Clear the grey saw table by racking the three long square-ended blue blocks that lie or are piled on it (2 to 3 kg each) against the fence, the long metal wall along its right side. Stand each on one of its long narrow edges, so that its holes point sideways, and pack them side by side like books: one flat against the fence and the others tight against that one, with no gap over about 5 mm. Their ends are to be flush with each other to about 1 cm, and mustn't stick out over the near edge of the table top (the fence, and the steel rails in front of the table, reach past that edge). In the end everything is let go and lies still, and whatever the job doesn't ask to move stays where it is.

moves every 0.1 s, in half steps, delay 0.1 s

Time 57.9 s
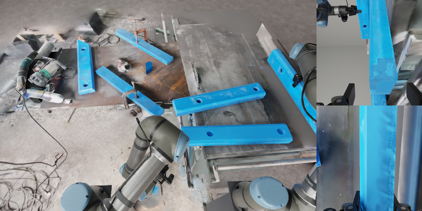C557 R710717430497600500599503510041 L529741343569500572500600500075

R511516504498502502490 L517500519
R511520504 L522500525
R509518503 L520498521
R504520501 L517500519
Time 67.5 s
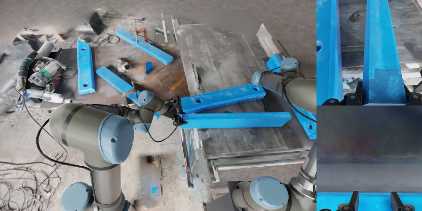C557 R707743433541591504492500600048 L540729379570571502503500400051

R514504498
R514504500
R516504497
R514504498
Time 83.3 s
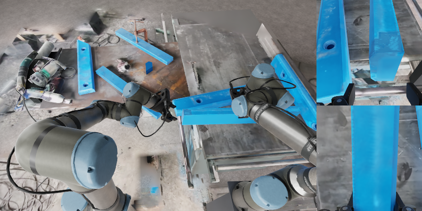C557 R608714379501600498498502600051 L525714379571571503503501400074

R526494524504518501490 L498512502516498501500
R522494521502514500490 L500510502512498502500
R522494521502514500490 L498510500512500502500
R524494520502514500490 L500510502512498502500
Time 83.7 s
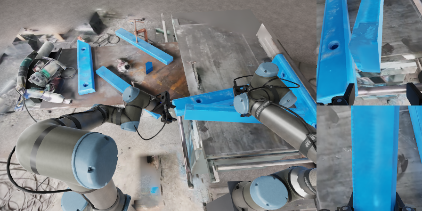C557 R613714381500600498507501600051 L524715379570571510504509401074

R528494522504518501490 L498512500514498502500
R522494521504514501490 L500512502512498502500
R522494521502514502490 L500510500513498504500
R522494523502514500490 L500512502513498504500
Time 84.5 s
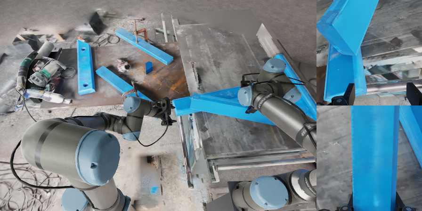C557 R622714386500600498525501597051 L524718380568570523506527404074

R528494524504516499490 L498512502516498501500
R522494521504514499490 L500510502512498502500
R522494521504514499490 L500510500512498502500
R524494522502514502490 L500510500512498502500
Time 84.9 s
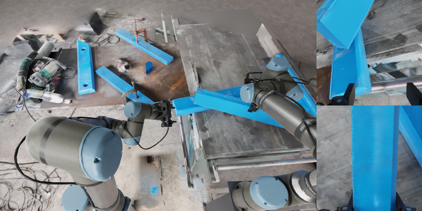C557 R626714388500600499534501594051 L524720380567568530506535407074

R528494524502516500490 L498514500515498504500
R524494520502514500490 L500510502512500502500
R521494519502514500490 L500510500512500502500
R524494520502514500490 L500510502512498502500
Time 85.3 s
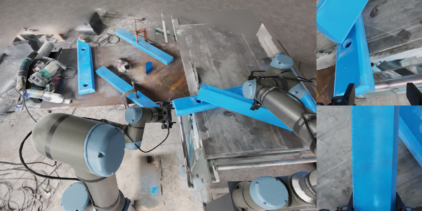C557 R631714391500600499542501591051 L523721381566566537507543410074

R528494524502516500490 L498512502515498504500
R524494520502512500490 L500510502512498502500
R526496520502512500490 L500510500512498502500
R524496520504512501490 L500510500514498502500
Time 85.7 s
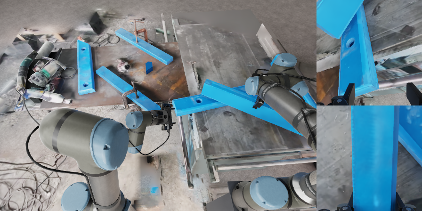C557 R636714394500600498550501587051 L523723381564564543507551414074

R528494522504516499490 L498512500517498503500
R522494521504514499490 L500510502512500502500
R524494520502514500490 L500510502512500502500
R526496520502512502490 L500510502512498502500
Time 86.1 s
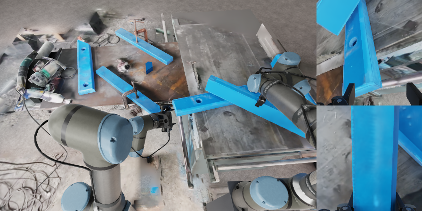C557 R640714396501600499557501582051 L523725381563560549507559419074

R530494523502514502490 L498512500515498504500
R524494520502512500490 L500510500512498502500
R524494520502514500490 L500510500512500502500
R523494518502514500490 L500510500514498502500
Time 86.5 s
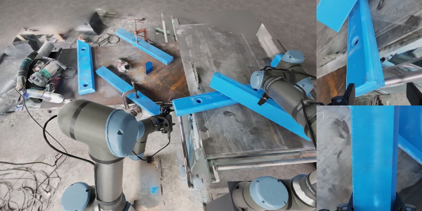C557 R645714399500600499564501577051 L523726382562557555507565425074

R530494523502514500490 L498512500515498504500
R524494520502512500490 L500510500512498502500
R524494520502512500490 L500510502512500502500
R523494518502514500490 L500510502514498502500
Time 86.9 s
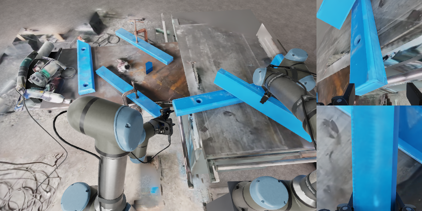C557 R650714401500600498570501571051 L522728382560552560507572431074

R530494523504514499490 L498512502516498501500
R526494520504512499490 L500510500512498502500
R526494520504512499490 L500510502512500502500
R524494520502512500490 L500508502512498502500
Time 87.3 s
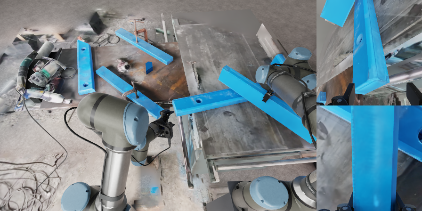C557 R655714404500600499576501565051 L522729382559547565506578438074

R528494522502514500490 L501510504516498501500
R524494520502510500490 L500508502512498502500
R526494520502512500490 L500510502512500502500
R526494520502512500490 L500508502512498502500
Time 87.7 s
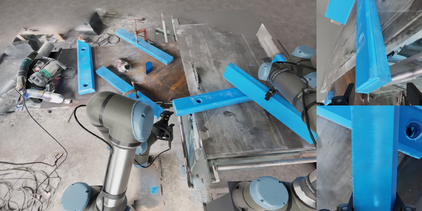C557 R659714406500600499580501560051 L522731382558542570506583444074

R530494523502514500490 L500510502517498503500
R524494520502510500490 L500508502514498502500
R524494520502510500490 L500510502514500502500
R526494520502512500490 L500510502514498502500
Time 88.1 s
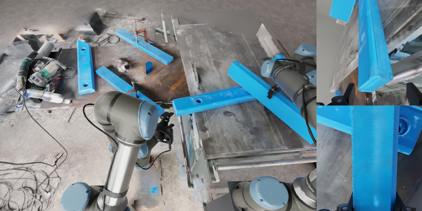C557 R663714409500600498584501554051 L522732383557537574506588452074

R530492523504514499490 L500510502515498504500
R526494520504512499490 L500508500512498502500
R523494518504510499490 L500508502512500502500
R526494522502510500490 L500510500512498502500
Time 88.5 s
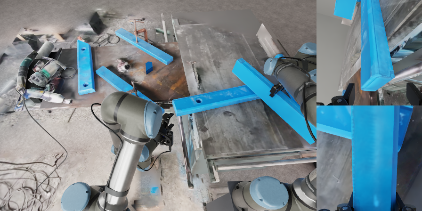C557 R668714411500600499588501547051 L521734383555531577505591460074

R530492523502512500490 L500510502514498502500
R526494520502512500490 L500508500512498502500
R523494518502510500490 L500508502512500502500
R526494520502510500490 L500508502512500502500
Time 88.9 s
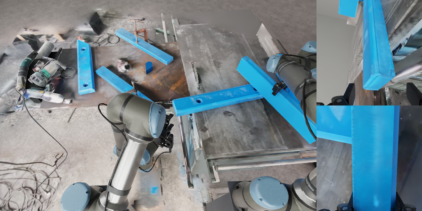C557 R673714414500600498591501541051 L521735383554525580504595468074

R530492523502512500490 L501510504512498502500
R526494520502512500490 L500508502510498500500
R524494520504510499490 L500508502510498500500
R526494520504510499490 L500508502512500502500
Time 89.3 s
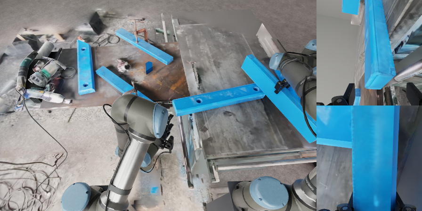C557 R677714416500600498594501535051 L521736384553520582504597474074

R530492523504510499490 L501510504512498502500
R526492520502510500490 L502508502511500502500
R523494518502508500490 L502506502508498501500
R526494520502510498490 L502506502509500503500
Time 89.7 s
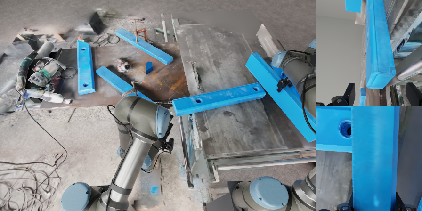C557 R682714419499600499596501529051 L521738384553514584503598481074

R530492523502510498490 L501508504510498500500
R526492520502510500490 L501506504508500501500
R527494518502508500490 L503506506508498501500
R526494520502508500490 L505506507509500503500
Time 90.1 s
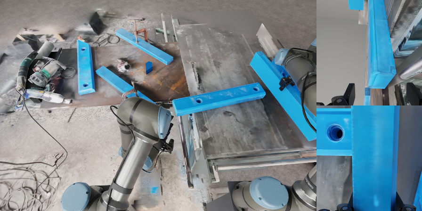C557 R687714422499600498597501523051 L521738385552510585502599487074

R530492523502510498490 L506510509512498502500
R526492520504508499490 L503508508510500500500
R527494518504508499490 L504508510508498501500
R528494520502508500490 L506506511508500501500
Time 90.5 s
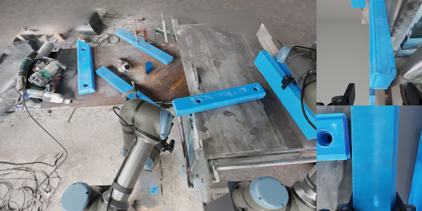C557 R692714424499600499598501518051 L522740387552505585501600494074

R530492523502510500490 L507506515511498502500
R526492520502508500490 L506506511508500501500
R525494518504506499490 L508504513
R526494520502506498490 L510504514504500499500
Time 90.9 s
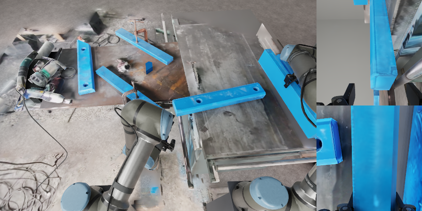C557 R696714426499600498599501513051 L523740389551501586500600498074

R530492521502506498490 L511504520
R526492520 L509504517
R523500516504504499490 L511504518
R519510515 L514502522
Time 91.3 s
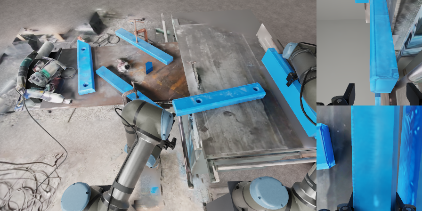C557 R700714429500600498599500510051 L525741392551500586500600500074

R519512515504504499490 L516500524
R512516514 L516498522
R506518511 L514498522
R503522508 L514498522
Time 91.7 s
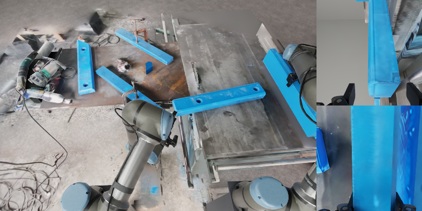C557 R703718430500600499600501508051 L527741396551500586500600500074

R501520506 L511498518
R501518506 L511496516
R501516506 L509496515
R501516506 L509496515
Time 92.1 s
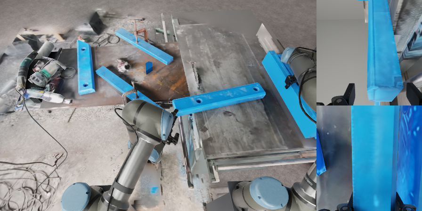C557 R703723430500600499600500508051 L529741399551500586500600500074

R501514506 L508498511
R501512506 L508498511
R501510506 L508498511
R501506508 L508498509
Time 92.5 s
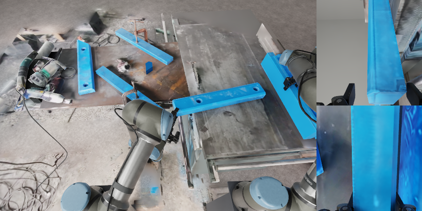C557 R703726430500600499600500508051 L530741402551500586500600500074

R501504506 L505498507
R501504506 L505498505
R501504506 L505496507
R501504506 L505496507
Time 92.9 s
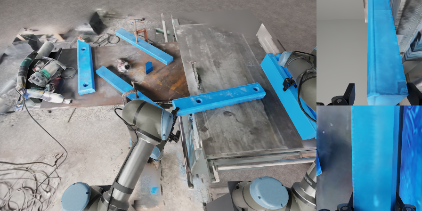C557 R703728430500600499600500508051 L531741403551500586500600500074

R501502506 L505496505
R501502506 L505498505
R501502508 L505498505
R501502506 L505498503
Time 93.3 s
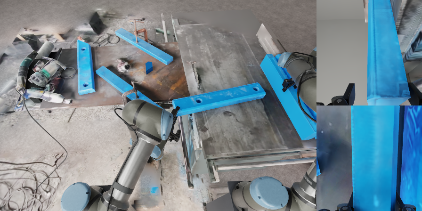C557 R703730430500600499600500508051 L532741404551500586500600500074

R501500506 L503498504
R501500506 L503498504
R501498508 L503498504
R501500506 L503498504
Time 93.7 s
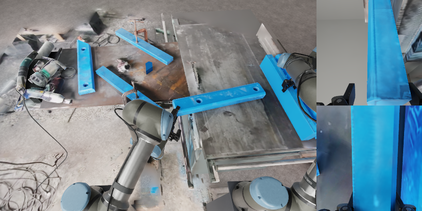C557 R703731430500600499600501508051 L532741404551500586500600500074

R501500506 L505498503
R501500506 L505498505
R503500508 L503498506
R501500506 L503498504
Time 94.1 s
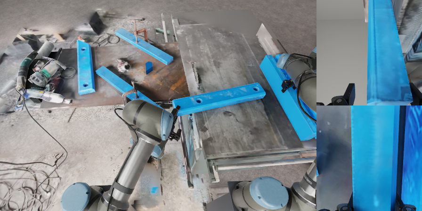C557 R703732430500600499600500508051 L533741405551500586500600500074

R501502506 L503498504
R501502506 L503498504
R501500504
R501500504
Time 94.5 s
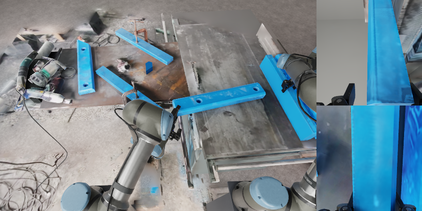C557 R703732431500600500600500508051 L533741406551500586500600500074

R501500504
R501500504
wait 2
R500500502500500500514 L500500500502500500460
R500500502500500500511 L500500500502500500460
R500500502500500500511 L500500500500500502460
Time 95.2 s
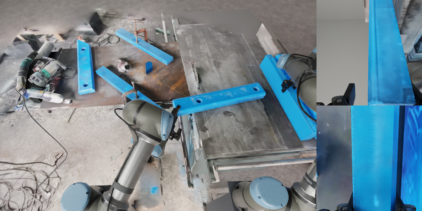C557 R703732431500600500600500508052 L533741406551500586500600500067

R500500502500500500508 L500502498500500500460
L500498498500500500460
L500498498502500500460
L500496498502500500460
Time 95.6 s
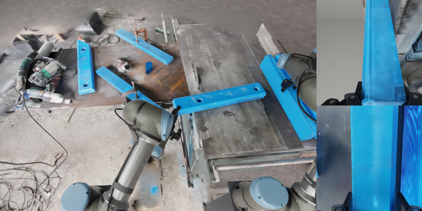C557 R703731431500600500600500508061 L533742406551500586500600500051

hold
hold
hold
hold
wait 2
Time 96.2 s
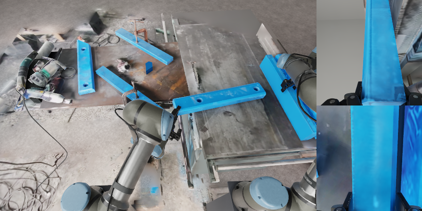C557 R703732431500600500600500508061 L533741406551500586500600501051

R500488500
R500476500
R500466500
R500462500
R500474500
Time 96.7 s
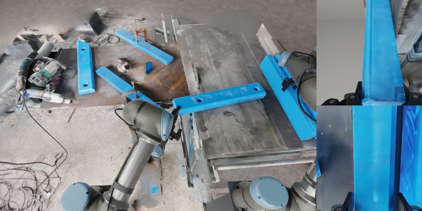C557 R703728431500600499600500508061 L533741406551499586500600501051

R500474500
R500470502
R500460502
R500460502
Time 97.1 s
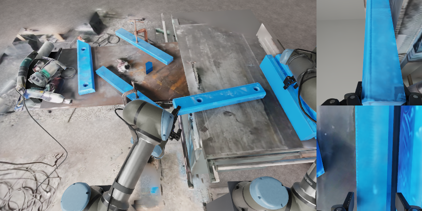C557 R703724431500600499600500508061 L533741406551499586500600501051

R500474500
R496480499499490496500 L499490504483500497490
R489482498497480494500 L499480508468500493490
R489484498497482494500 L499478508470500493490
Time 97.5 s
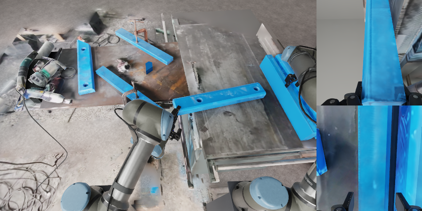C557 R703720431501600499599499511061 L533741406551504586501600495051

R488490498495478495500 L498478511472500492490
R488494498495472493500 L498476512470500491490
R488494498495474495500 L498478511472500492490
R487496496495474495500 L498478511472500492490
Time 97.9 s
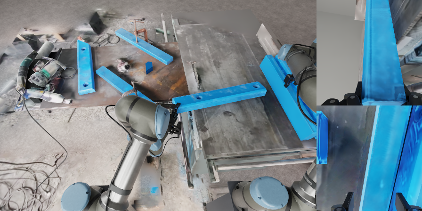C557 R700719431505600496596496527061 L532737408551518584506597476051

R485496496495472493500 L496480513466500491490
R481494497492462491500 L495476519456500489490
R481494497492462491500 L495478521456500489490
R481494497492460491500 L494480523458500489490
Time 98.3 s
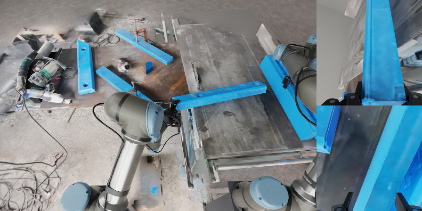C557 R698718431510599493589494545061 L532734410552533578511589455051

R479496497492460489500 L494482523458500489490
R482494499494460491500 L494484523458500489490
R479494497492462491500 L494484523456500489490
R481494497492462491500 L494484525456500489490
